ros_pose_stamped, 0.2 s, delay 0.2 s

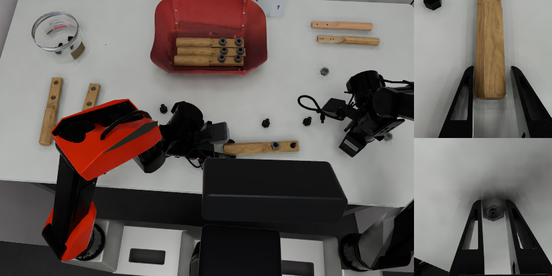R 255 -314 13, 1 0 -100, 77 -64 0, 19. L 225 -10 15, 9 -86 -50, -99 -11 0, 33. Camera -41 48 800, 35 0 -94, 4 -100 1
right_pose: {position: {x: 0.2553, y: -0.3142, z: 0.0130}, orientation: {x: 0.904, y: 0.427, z: 0.003, w: 0.001}}
right_gripper: {position: 0.0188}
left_pose: {position: {x: 0.2251, y: -0.0099, z: 0.0147}, orientation: {x: 0.644, y: -0.579, z: 0.372, w: 0.333}}
left_gripper: {position: 0.0326}

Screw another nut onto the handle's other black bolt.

right_pose: {position: {x: 0.2539, y: -0.3030, z: 0.0473}, orientation: {x: 0.813, y: 0.582, z: -0.002, w: -0.001}}
right_gripper: {position: 0.0000}
left_pose: {position: {x: 0.2254, y: -0.0098, z: 0.0147}, orientation: {x: 0.645, y: -0.579, z: 0.372, w: 0.333}}
left_gripper: {position: 0.0319}
